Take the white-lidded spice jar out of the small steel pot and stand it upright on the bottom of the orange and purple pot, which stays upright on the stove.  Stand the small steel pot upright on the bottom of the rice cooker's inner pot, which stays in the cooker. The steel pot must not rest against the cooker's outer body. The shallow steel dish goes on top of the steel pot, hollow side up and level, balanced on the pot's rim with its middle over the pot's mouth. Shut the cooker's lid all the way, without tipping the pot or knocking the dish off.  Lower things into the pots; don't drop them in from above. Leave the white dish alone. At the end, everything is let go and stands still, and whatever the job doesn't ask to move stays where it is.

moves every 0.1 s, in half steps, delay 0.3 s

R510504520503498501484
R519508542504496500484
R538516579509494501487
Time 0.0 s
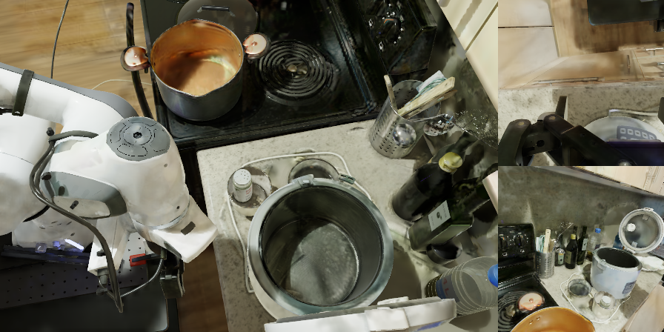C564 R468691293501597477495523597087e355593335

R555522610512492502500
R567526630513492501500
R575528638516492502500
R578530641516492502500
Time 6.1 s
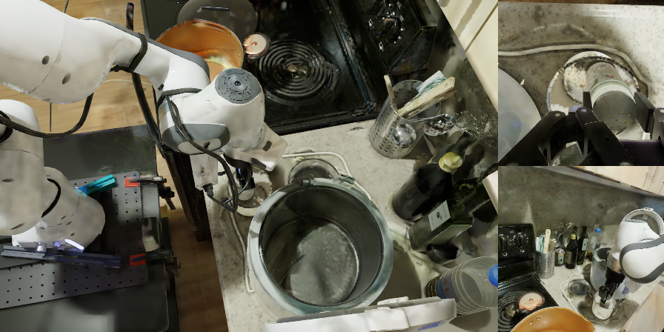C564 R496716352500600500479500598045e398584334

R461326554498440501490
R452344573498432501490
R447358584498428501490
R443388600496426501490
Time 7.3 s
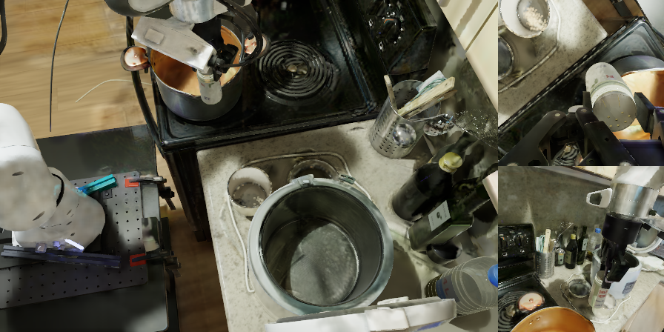C564 R477667390501600502411500545045e375586325

R487512576500468500490
R503506551500480500490
R510500530501488497490
R513498521501494497490
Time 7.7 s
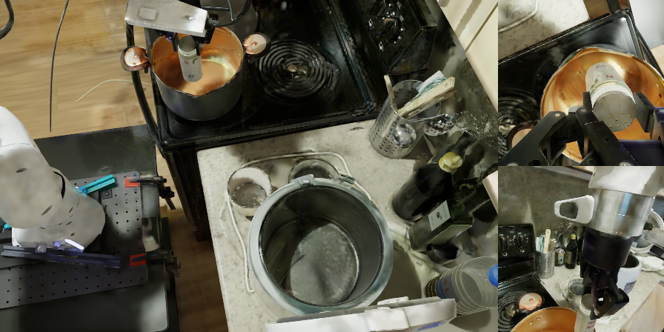C564 R467670406499600500402499520045e378586326

R513496516
R512496514
R512496514
R510498513
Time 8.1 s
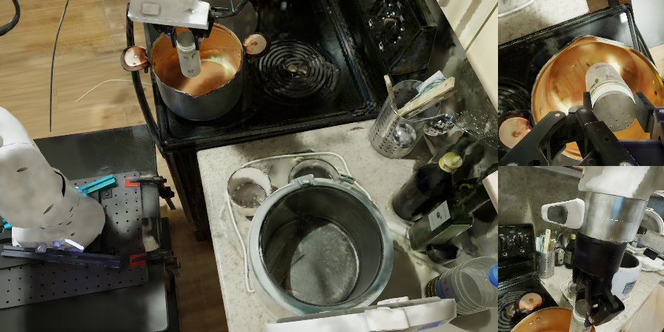C564 R466671409499600500401499514045e380585327

R508500510
R506502504
R504502500
R503500497
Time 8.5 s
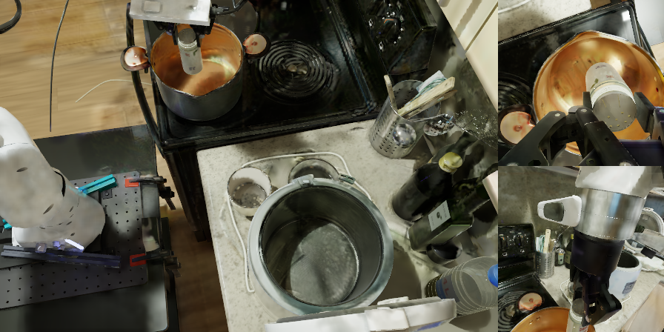C564 R467671411500600500401500513045e381585328

hold
hold
hold
hold
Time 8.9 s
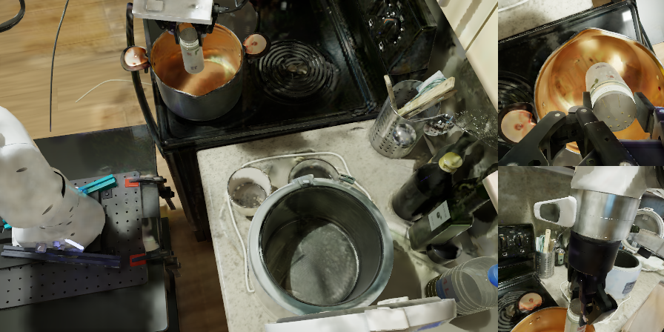C564 R468671411500600500401500513045e382585329

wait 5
R497522499
R498546501
R499584503
R499616503
R498640501
R497652499
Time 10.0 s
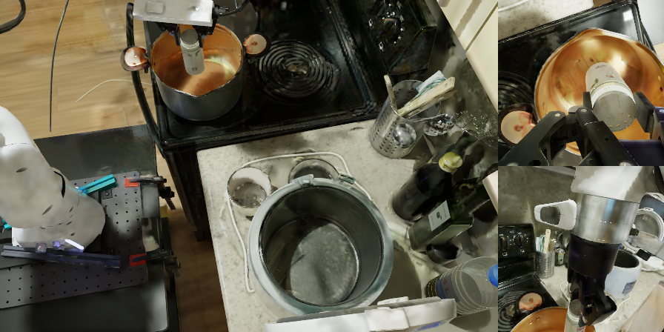C564 R468673411500600500401500513045e382585330

R497638499
R497622499
R498590501
R498566501
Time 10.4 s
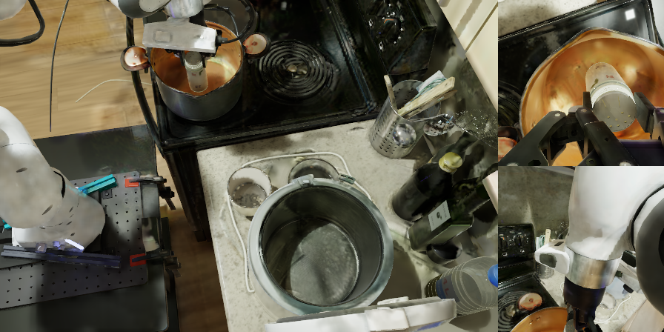C564 R468692412500600500401500513045e386584333

R500548500
R500540500
R499530498
R499522498
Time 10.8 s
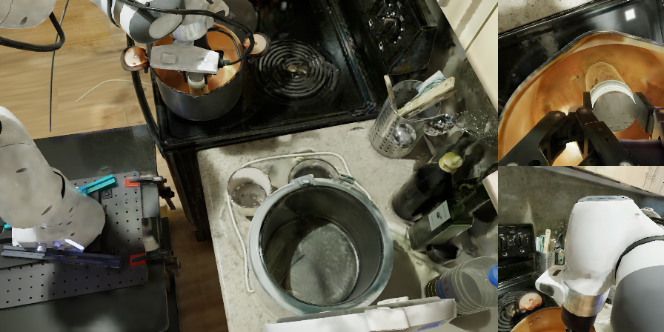C564 R468705412499600501401499513045e392584337

R497514499
R497510499
R497508497
R499508496
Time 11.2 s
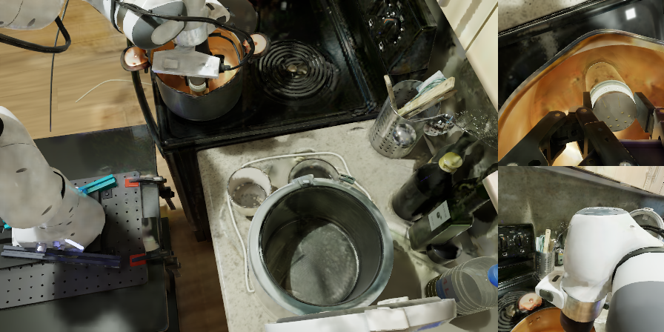C564 R468708412499600501401499513045e393584339

R499508496
R499506498
R499504498
hold
hold
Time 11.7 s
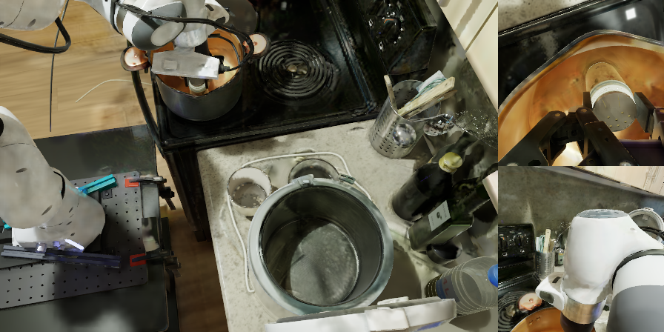C564 R467709412500600501401499512045e394584339

hold
hold
R500502500500500500516
R500502500500500500516
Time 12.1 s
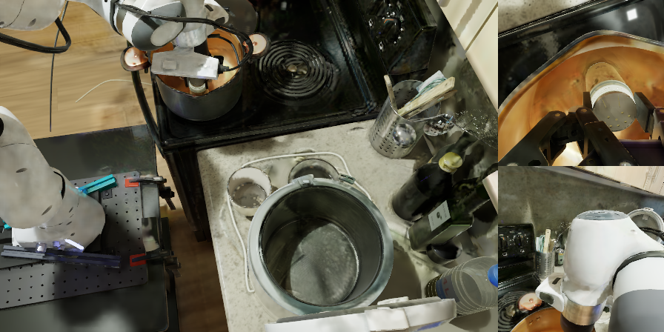C564 R468709412500600500401500513045e394584339

R500500500500500500516
R500500500501500502510
R500472500
R500446500
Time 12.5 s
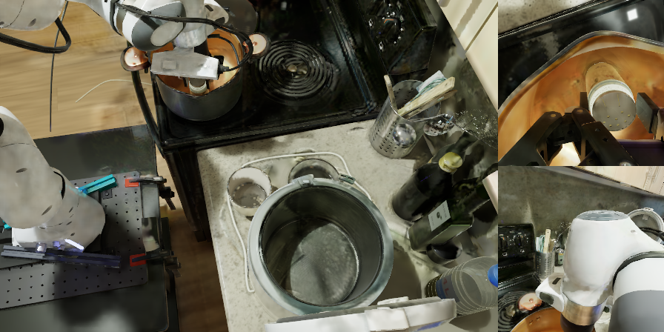C564 R468709411500600500401500513056e393584339

R501398497500506500500
R499358492498514501500
R514362443498524501500
R530382393498532501500
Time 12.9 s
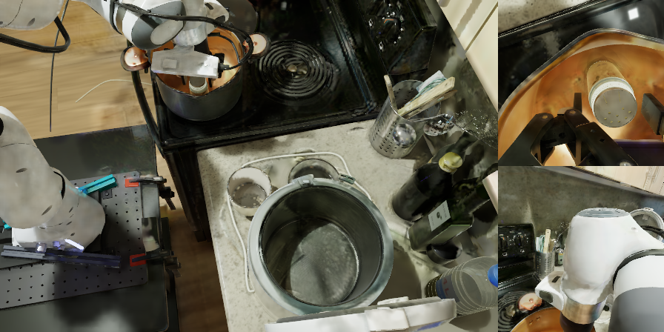C564 R468707412501600500401501513062e392584338

R544428347499534503500
R552462324499534503500
R548498319499532503500
R541520324499530503500
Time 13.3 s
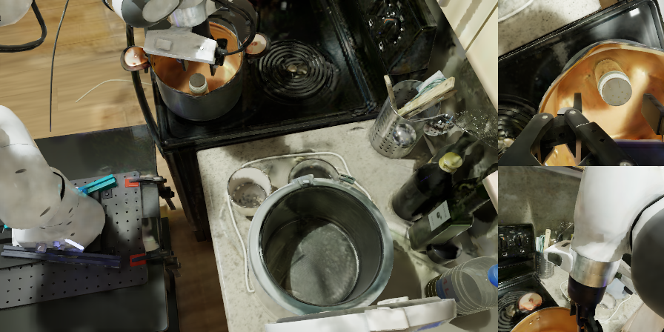C564 R472690405503600500403503525061e384584332

R537552339499528503500
R537578356500528500500
R532600386502526499500
R526612410502522499500
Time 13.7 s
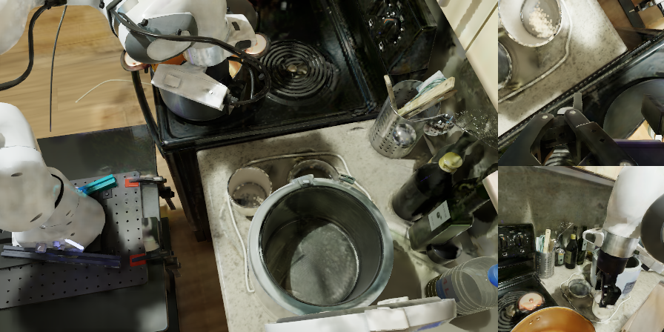C564 R482689378503600498410503544061e380585328

R519598441503516501500
R514580460501512502500
R511546478500508500500
R508520488
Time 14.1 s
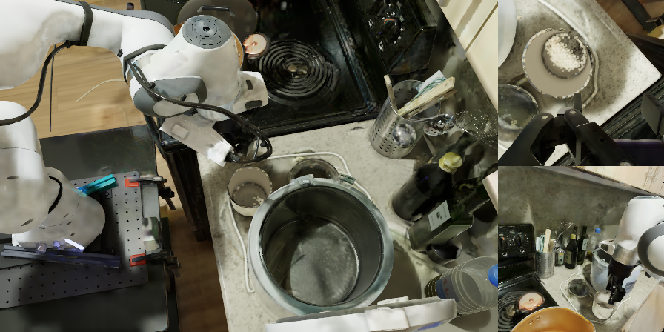C564 R487703360503600498418504557061e383585329

R506504493
R504496494
R504496494
R501496493
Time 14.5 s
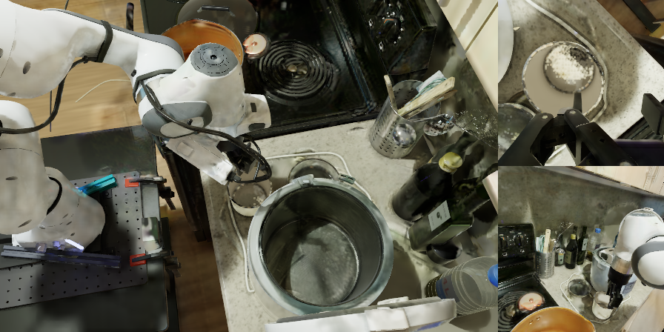C564 R488712357503600498420503560061e389584331

R501496493
R502496495
R501496497
R500496500
R500496500
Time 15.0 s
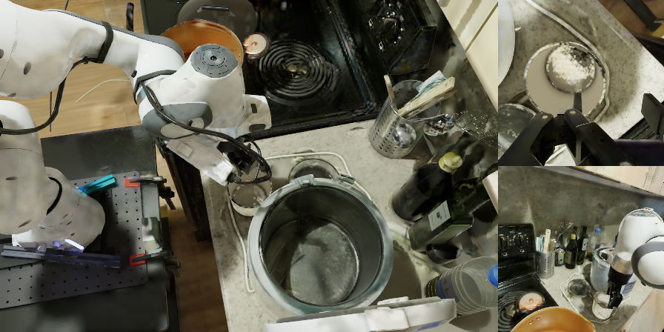C564 R489712357503600498421504561061e389584331

hold
hold
hold
hold
hold
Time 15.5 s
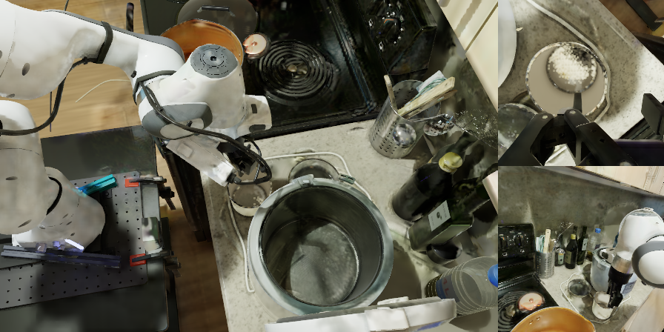C564 R489711357503600498421504561061e389584331

R500522500501500502472
R502542499501500502472
R503564501501498502475
R504578500501498502486
R505580502
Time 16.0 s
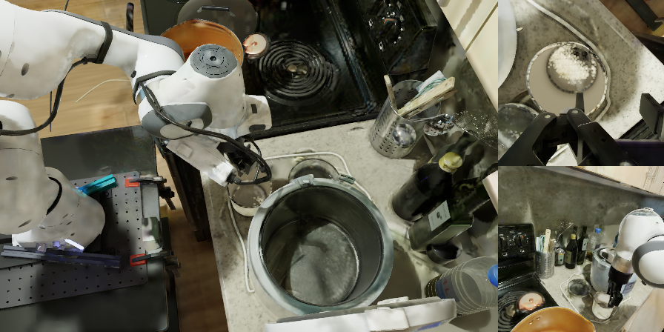C564 R489712356503600498421504561053e389584331

R507574501
R507566501
R507558501
R504542500
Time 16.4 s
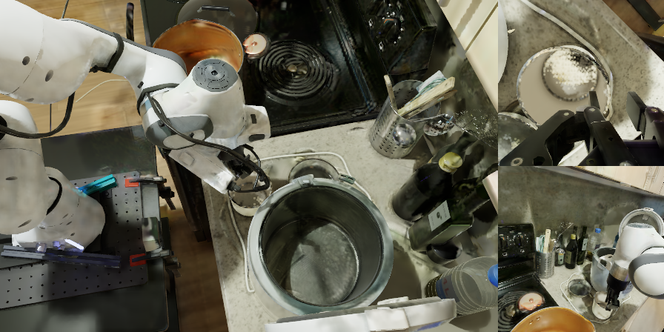C564 R489720356503600498421504561033e395584333

R504528500
R504516500
R504510500
R505508502
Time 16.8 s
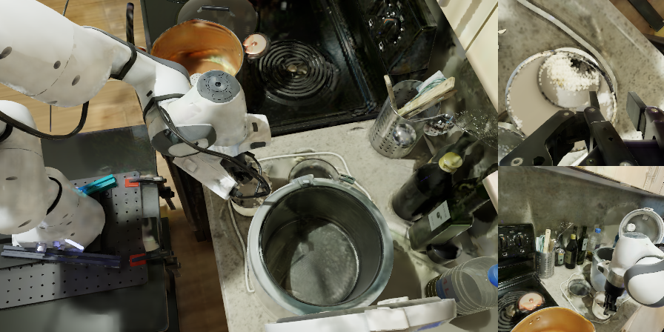C564 R489727356503600498421503561033e402585335

R505508502
R503508501
R503508501
R503504501
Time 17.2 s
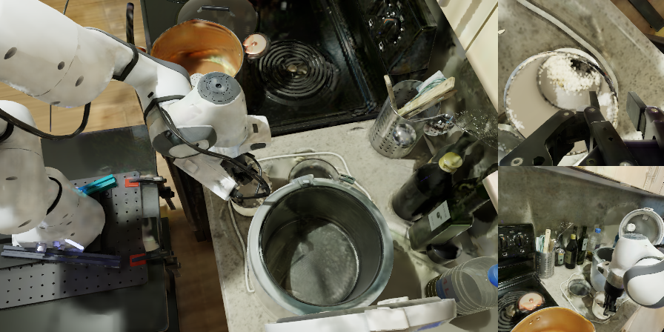C564 R489728356503600498421503561033e403585335

hold
hold
R501498504
hold
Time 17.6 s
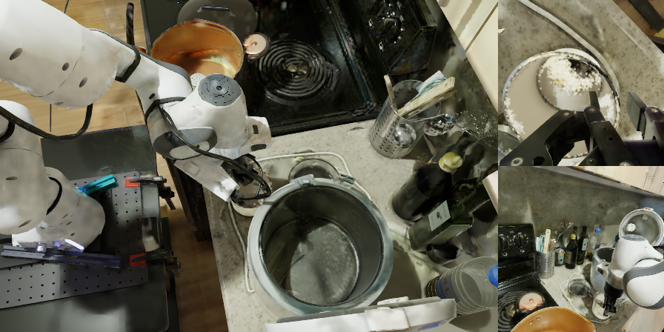C564 R489729356503600498420503560033e404585336

hold
hold
R499500503500500500466
R499500503500500500466
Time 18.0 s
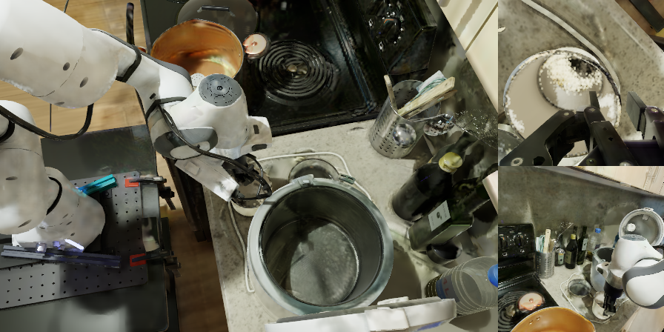C564 R490729356503600498420503560033e404585336

R499498503500500500469
R498498501500500500480
R498498501500500500490
R497498499498500501495
